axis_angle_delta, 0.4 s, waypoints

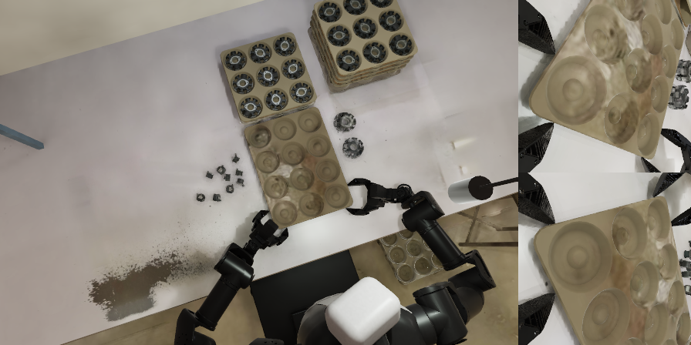R 392 -234 12, 29 64 -71, 91 -41 0, 92. L 391 63 18, 34 -63 -70, -88 -48 1, 92. Camera 334 166 1464, 18 -6 -98, -31 -95 0

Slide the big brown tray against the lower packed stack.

right position: 0.7 0.4 0.2; rotation: 0.24 -0.95 0.20 0.4
left position: 0.8 0.3 -0.2; rotation: 0.75 -0.23 -0.63 0.6
